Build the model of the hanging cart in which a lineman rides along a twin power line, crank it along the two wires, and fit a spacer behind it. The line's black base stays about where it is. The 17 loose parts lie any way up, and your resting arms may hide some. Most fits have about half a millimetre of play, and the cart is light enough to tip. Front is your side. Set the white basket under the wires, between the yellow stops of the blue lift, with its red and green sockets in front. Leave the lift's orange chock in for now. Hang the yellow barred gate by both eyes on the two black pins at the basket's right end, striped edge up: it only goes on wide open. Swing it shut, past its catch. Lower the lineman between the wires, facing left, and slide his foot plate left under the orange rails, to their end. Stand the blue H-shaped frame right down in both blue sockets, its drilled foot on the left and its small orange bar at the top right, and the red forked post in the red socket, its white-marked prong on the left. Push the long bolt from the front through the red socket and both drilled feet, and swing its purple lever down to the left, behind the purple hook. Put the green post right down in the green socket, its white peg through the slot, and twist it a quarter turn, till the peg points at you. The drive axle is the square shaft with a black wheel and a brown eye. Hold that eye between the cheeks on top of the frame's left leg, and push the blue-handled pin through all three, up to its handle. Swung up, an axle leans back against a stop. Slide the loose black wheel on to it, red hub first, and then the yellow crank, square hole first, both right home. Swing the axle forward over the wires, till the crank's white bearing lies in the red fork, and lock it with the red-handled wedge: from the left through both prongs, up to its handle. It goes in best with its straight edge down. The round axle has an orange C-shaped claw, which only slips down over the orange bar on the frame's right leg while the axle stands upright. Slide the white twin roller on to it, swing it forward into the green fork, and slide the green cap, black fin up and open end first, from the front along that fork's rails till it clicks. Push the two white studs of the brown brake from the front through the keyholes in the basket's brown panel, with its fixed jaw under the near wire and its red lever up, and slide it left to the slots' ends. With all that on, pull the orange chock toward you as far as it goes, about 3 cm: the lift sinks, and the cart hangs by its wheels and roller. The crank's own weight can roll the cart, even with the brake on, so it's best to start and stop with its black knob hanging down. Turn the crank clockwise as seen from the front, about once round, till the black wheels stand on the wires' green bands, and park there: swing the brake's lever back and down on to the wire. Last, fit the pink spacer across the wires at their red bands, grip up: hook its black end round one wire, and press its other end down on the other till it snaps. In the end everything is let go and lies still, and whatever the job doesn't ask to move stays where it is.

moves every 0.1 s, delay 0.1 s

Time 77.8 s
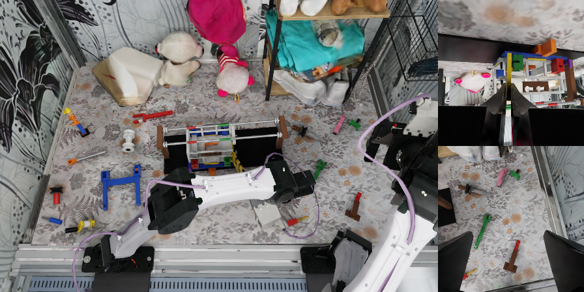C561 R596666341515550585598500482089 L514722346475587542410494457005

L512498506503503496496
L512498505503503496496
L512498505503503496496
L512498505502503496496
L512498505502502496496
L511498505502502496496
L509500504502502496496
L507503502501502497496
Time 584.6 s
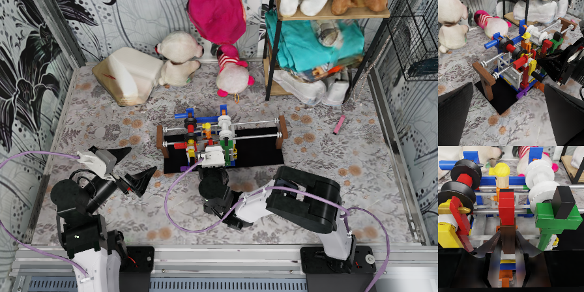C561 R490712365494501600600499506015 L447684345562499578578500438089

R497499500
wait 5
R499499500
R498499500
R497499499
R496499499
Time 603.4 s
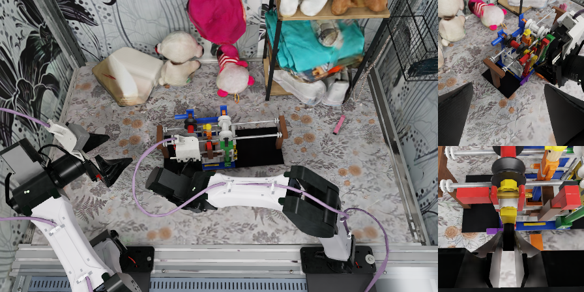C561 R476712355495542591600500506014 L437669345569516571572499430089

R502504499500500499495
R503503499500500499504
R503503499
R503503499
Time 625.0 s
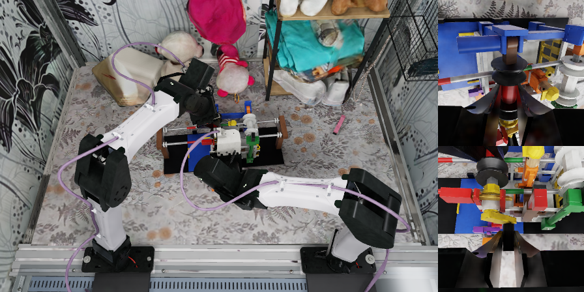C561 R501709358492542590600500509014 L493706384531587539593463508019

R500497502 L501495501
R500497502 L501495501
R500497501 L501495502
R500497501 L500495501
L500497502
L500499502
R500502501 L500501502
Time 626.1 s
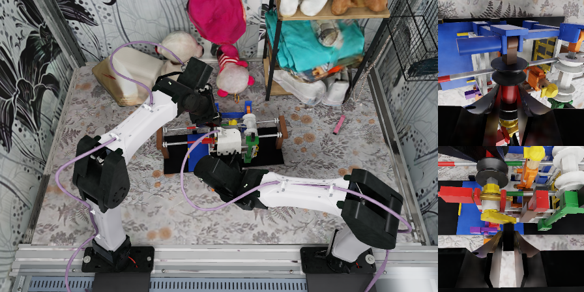C561 R501708358492541591600500509014 L494704384533586540592461506019

R500502501 L500502502
R500502501 L500502502
R500503501 L500502502
R499502499 L501502501
R499502498 L502502499
R501502496 L503502498
R502502495 L504502496
R503502494 L506502494
R505502493 L507501492
R506502492 L508501491
R507502491 L507502490
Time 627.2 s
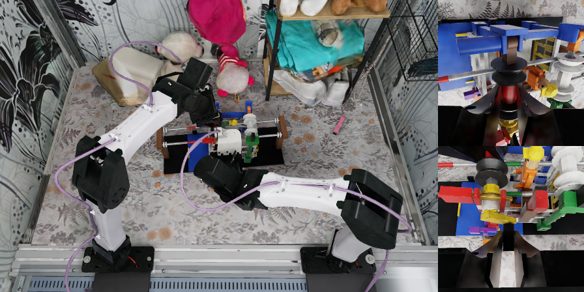C561 R501708358493541591600500508014 L494704384534585540592461506019

R507502491 L506502491
R507502491 L506502491
R507502492 L506502492
R506502493 L505502493
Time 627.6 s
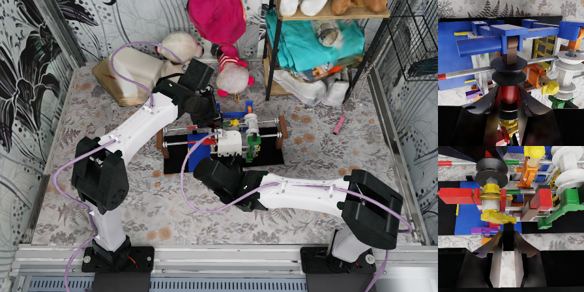C561 R502708357493540591600500507013 L495704383534585541592461506019

R505502493 L504502493
R505502494 L504502493
R504502493 L504502493
R504502494 L503502494
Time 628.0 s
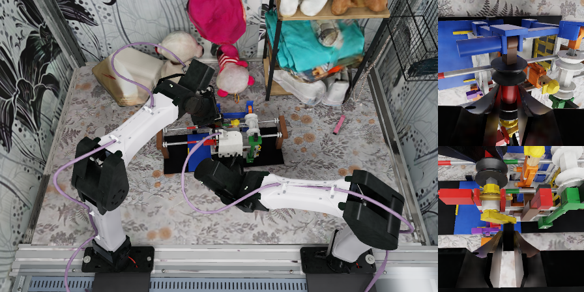C561 R503708356493540591600500507013 L495704382533585541592461506019

R502502496 L502502496
R500501498 L500502498
L499501499
L499501499
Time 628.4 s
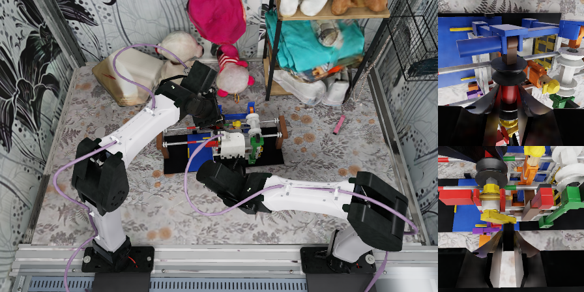C561 R503708355493541591600500508013 L496704381533585540592461507019

hold
L499501499
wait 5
R499502500 L499502499
R499502500 L499502500
R499503500 L500504500
R499505500 L500505500
R499506500 L501507499
R500507501 L501507500
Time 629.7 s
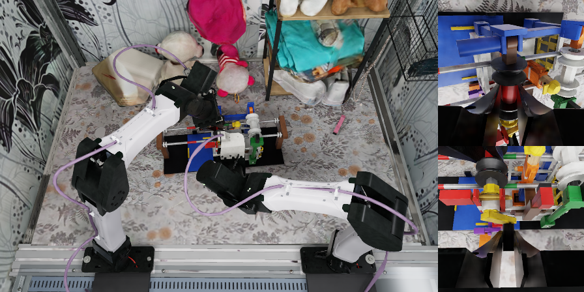C561 R503708355492542591600500508013 L496705381533586540592461507019

R500507501 L501506501
R500506501 L501505501
R499504502 L501503501
R499504502 L501503501
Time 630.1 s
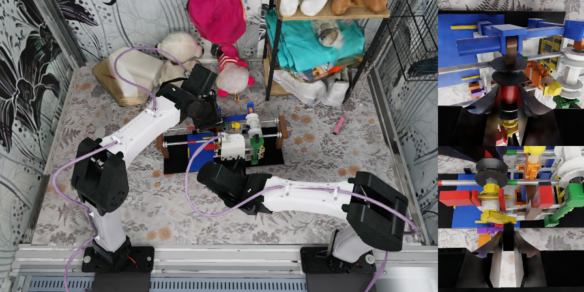C561 R503710355492542590600500509013 L496706380533586540592461507019

R499503502 L501503501
R500503502 L501503501
R499503502 L501503501
R500503502 L500503501
R500503502 L500503501
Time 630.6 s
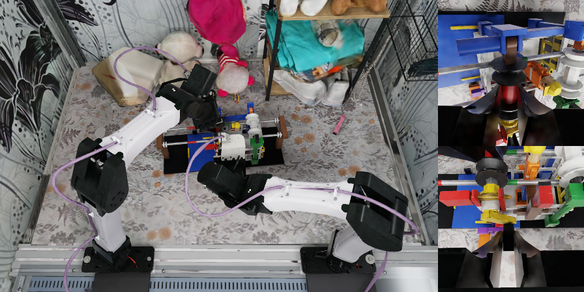C561 R503710355492542590600501509013 L496706381533585540592461507019

R500502501 L501502501
L500502500
hold
hold
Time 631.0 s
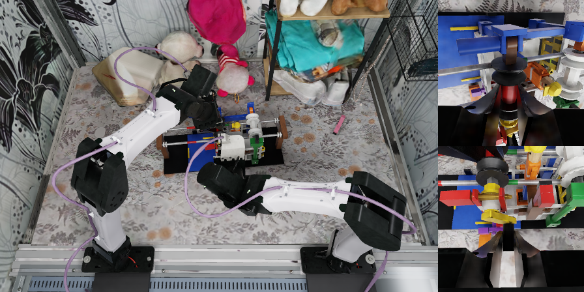C561 R503710355492541591600501508013 L496706381533585541592461507019

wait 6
R501500502
R501500503
R500500504
R500500504
R500500505 L500502499
R500500506 L500502499
R500500507 L500502499
R500500507 L500502499
R500500507 L500502499
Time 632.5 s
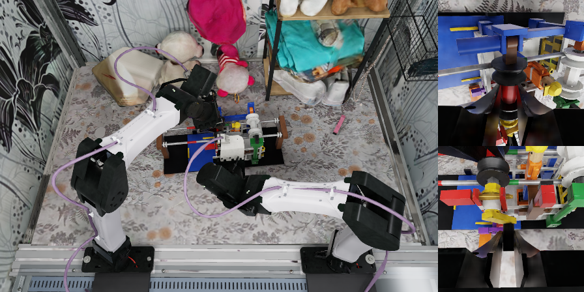C561 R503711355492541591600500509013 L496706381533585541592461506019

R500499507 L500502499
R500499507
R500499506
R500499506
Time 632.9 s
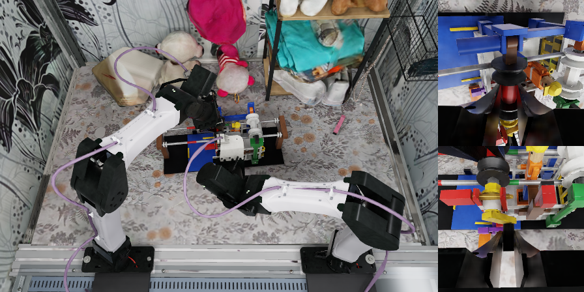C561 R503711355492541591600500509013 L496706381533585541592461506019

R500499505
R500498504
R499498504
R499497504
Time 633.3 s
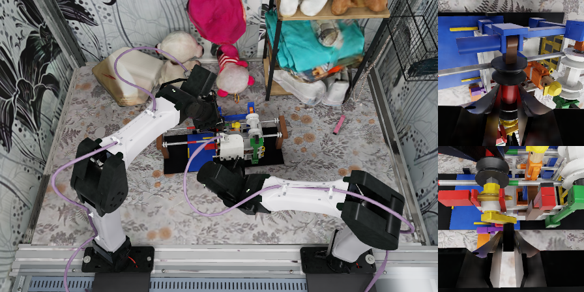C561 R503711356492542591600499509013 L496706381533585541592461506019

R499497503
R499497503
R499497503
R499497503
R499497503
R499497503
R499497503
R498496502 L499502500
R498496500 L499502500
R498495500 L499503500
R498494500 L500503499
R498493501 L500503499
R498493502 L500503499
R498493502 L499503500
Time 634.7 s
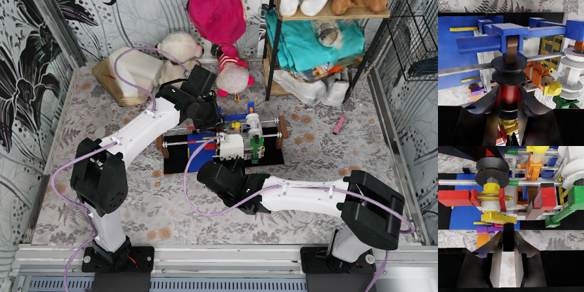C561 R503711356492542590600499510013 L496706381534585541592461506019

R498493503 L499503499
R498493504 L499503500
R498493504 L500503499
R498493505 L500503499
R498493505 L500503499
R498493505 L499503499
R498493505 L499503500
R498493505 L499503500
R498493505 L500503499
R498493505 L500503499
R498493505 L500503499
R498493505 L499503500
R498493505 L499502500
R498493505 L499502500
R498493505 L500503499
R498493505 L500502499
R498493505 L500502500
R498493505 L499502500
R497493502 L499502500
R496493500501500502500 L500502500
R497494499 L500502500
R497494498 L500502500
R497494497 L499502500
R497494495 L500502500
R497495495 L500502499
R497495494
R497495494 L500502500
R497495494
R497495494
R497495494
R498495495
R499495496
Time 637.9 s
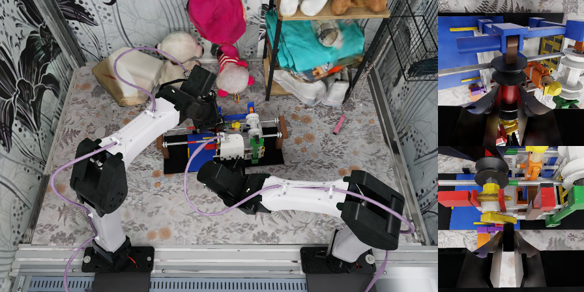C561 R503711356492542590600499509013 L496706381534585541592460507019

R498495497
R498495497
R498496498
R498496498
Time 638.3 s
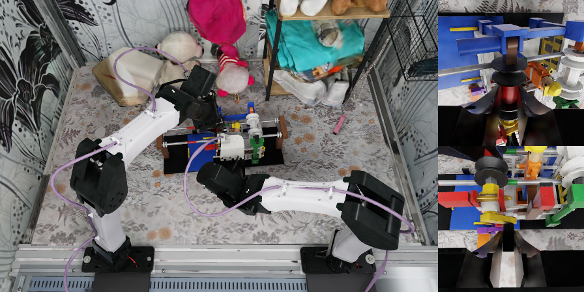C561 R503711355493541591600500508013 L496706381534585541592460507019

R498496498
R499497499
R499497499
R499497499
R499497499
R499497499
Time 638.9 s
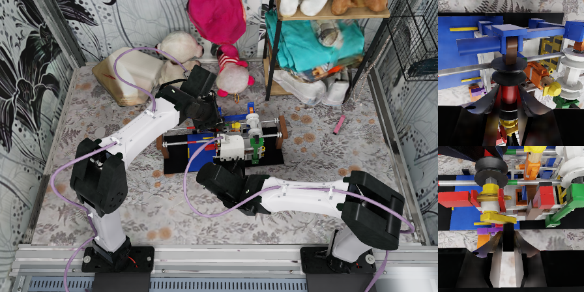C561 R503711355493541591600499508013 L496706381534585541592460507019

R498498499
R498498499
R498499500
R498499500
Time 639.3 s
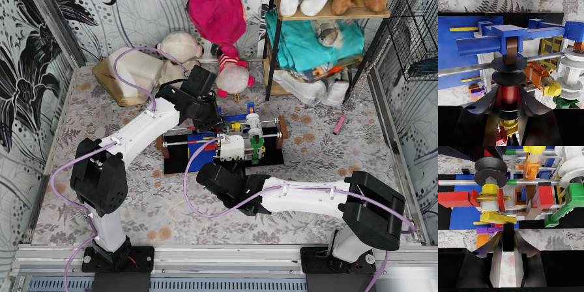C561 R504711355493541591600499508013 L496706381534585541592460507019

R498499500
R498499500
R498499500
R498499500
R498499500
R498499500
R498500500499499501490
R499500500
R500501500497500500490
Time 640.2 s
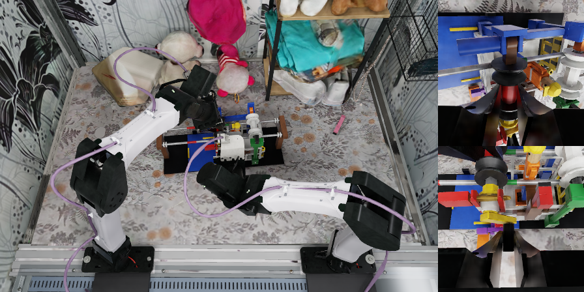C561 R504710355493541591600499508013 L496706381534585541592460507019

R502501500496500499490
R501500500495500500490
R501500500494500500490
R500499501495501501490
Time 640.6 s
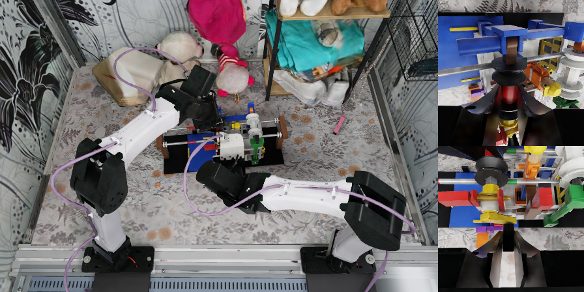C561 R504710355493544590600498509013 L496706381534585541592460507019

R500499501496501502490
R499499501497501503490
R499500502498501503490
R499500501499501503490
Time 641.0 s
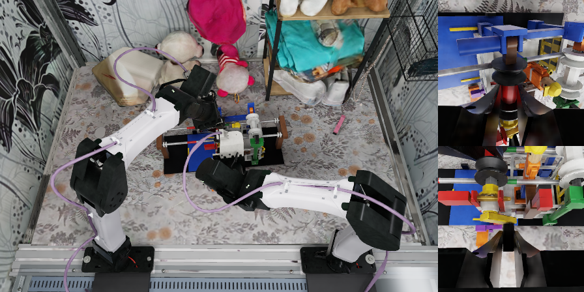C561 R504710355493546588600498509013 L496706381534585541591460507019

R499500501499501503490
R499500501499501503490
hold
hold
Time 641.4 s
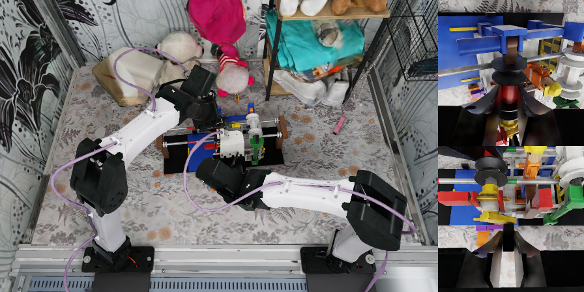C561 R504709355493547588600499509013 L496706381534585541591460507019

hold
hold
hold
hold
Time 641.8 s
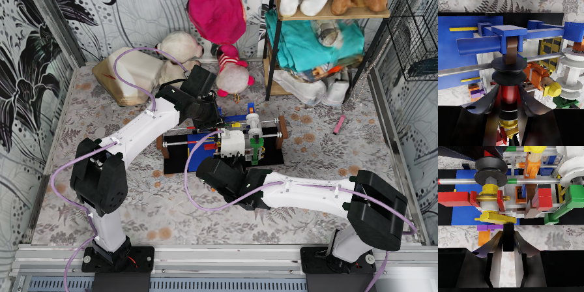C561 R504710355492547588600500509013 L496706381534585541591460507019

R500500502
R500500503
R500500505
R500499506
R500499507
R500499508
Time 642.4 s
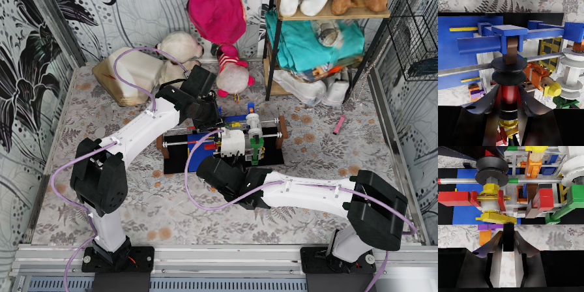C561 R503710355491548587600501509013 L496706381534585541591460507019

R500499508
R500499508
R500499508
R500498508
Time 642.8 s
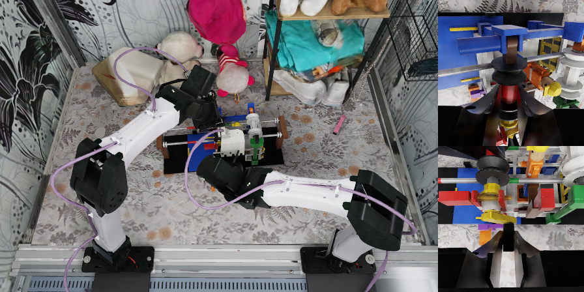C561 R503710355491549587599501510013 L496706381534585541591460507019

R500499508
R500499508
R500499508
R500498507
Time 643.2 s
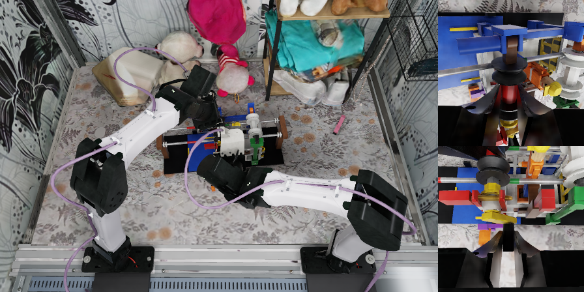C561 R503710355491549587599500511013 L496706381534585541591460507019

R499499507502502500490
R499499507502503501490
R499498506502503501490
R499499502
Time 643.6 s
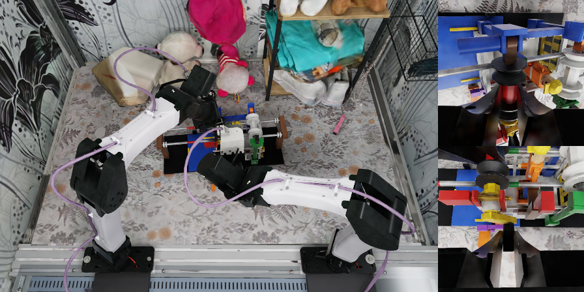C561 R503710357491549587599500510013 L496707381534585541591460507019

hold
hold
hold
hold
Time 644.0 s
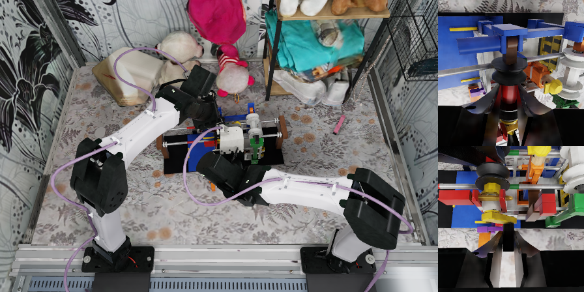C561 R503710357492548587600500510013 L496707381534585541591460507019

R501498499
R501498500
R502498500
R502498500
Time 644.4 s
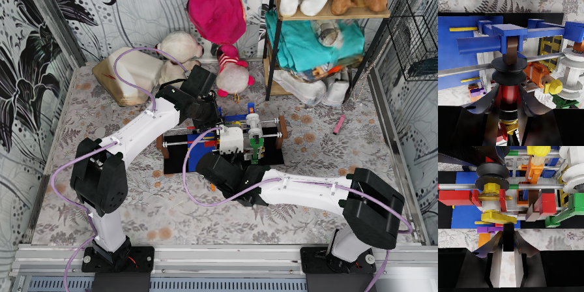C561 R503710357492548588600500509013 L496707381534585541591460507019

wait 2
R501499500500500500504 L499501499500500501514
L499501499500500501513
L499501499500500501512
L499495499
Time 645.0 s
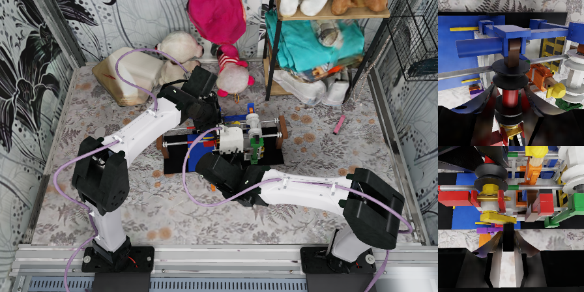C561 R503710357492547588600500509013 L496709381533586539592461507031

L498491500
L498491499
L498491500
L496490500
L494488500
L491483499
L490478498
L489472495
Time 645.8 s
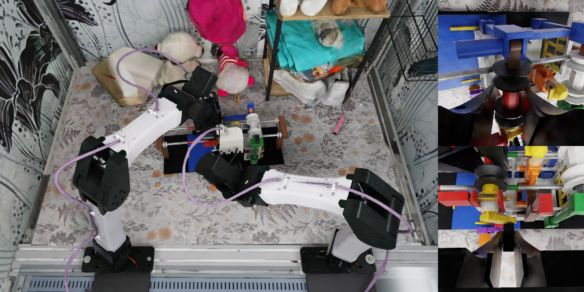C561 R503709357492547588600500509013 L496709381532586539592462508031

L489467495
L488462494
L489460495501503498500
R501502499 L488457494502509495500
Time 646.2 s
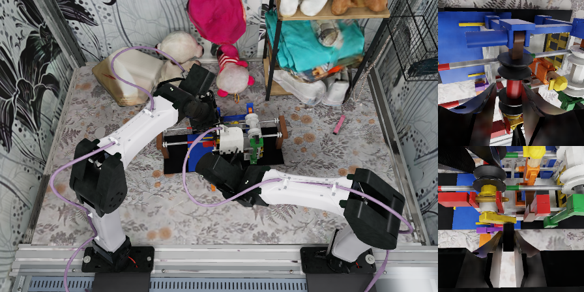C561 R503709357492547588600500509013 L493705379530587539593464508031

R501502499 L487455492503515492500
R500503499 L482451489508526488495
R499504499 L480447486512535484495
R499505499 L479447485520544481491
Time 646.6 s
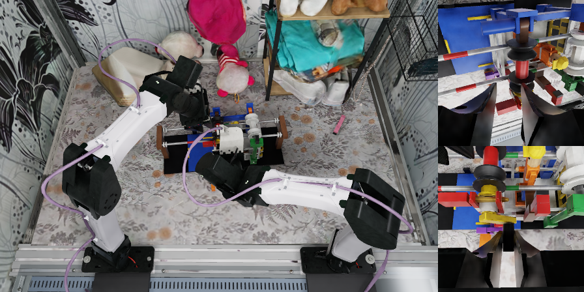C561 R503709357492547588600500509013 L487698377537586535592462497028

R498506499 L479454481526550479495
R498507499 L485467480532553479492
R497508499 L492473484538554477495
R496508499 L500479487543552477491
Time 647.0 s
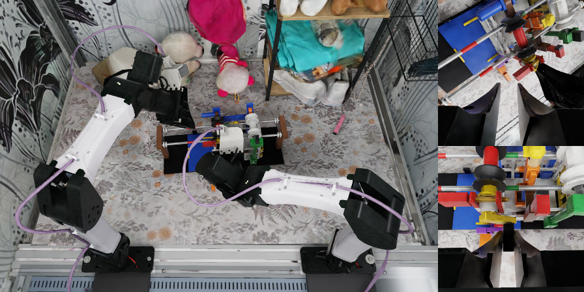C561 R503709357492547588600500509013 L476689371565571528573453451018

R495509498 L504481489547549476494
R495509498 L509486490550545476492
R494509498 L512488491552541476500
R494510499 L516495493548535478500
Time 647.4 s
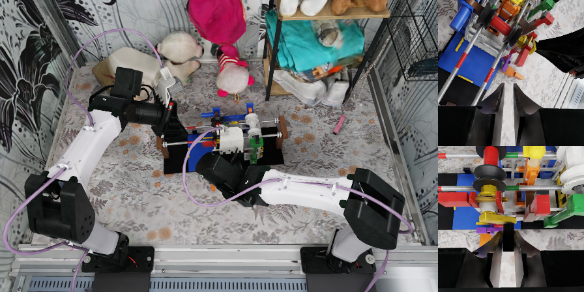C561 R503709357492547588600500509013 L474692367583553519543463418009

R493509499 L519500496544529480500
R494509499 L522502499535522484500
R494509499 L523502500529516486500
R494509500 L522497501522512489500
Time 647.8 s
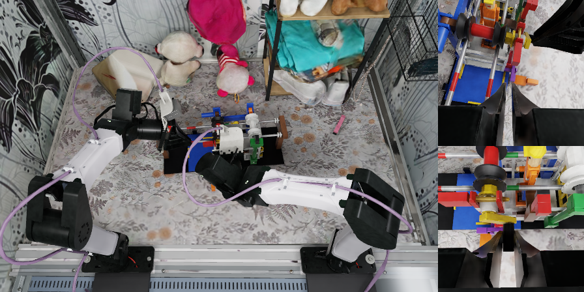C561 R503709357492547588600500508013 L477700364592537513520486403007

R494509500 L521496499516510490500
R495507500 L516492499510508492500
R496503500 L512492498506507493500
L509492498503506494500
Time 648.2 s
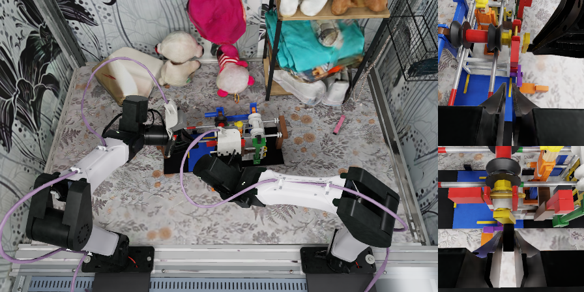C561 R501712357492547588600500509013 L481703364594532513514499401007

L507493497501505494500
L506494496500505495500
L506494495499505495500
R502500500 L506494495499505495500
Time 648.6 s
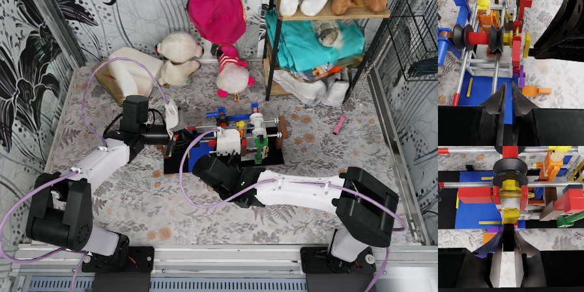C561 R501712357492547588600501509013 L482702365594531513513501401007

R502500499 L505494495499505495500
R502500500 L505495496499505496500
R502500500 L503497496499503497500
R502500500 L502498498
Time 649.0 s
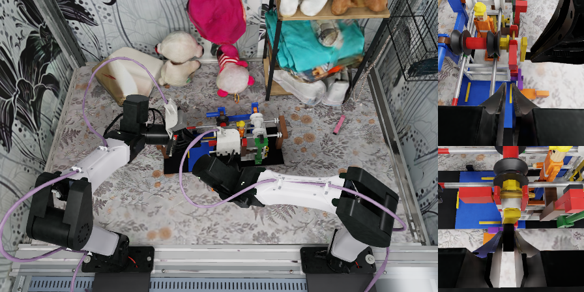C561 R501711357492547588600501509013 L483701364596528510510500401007

L501498499
R502501499
hold
hold
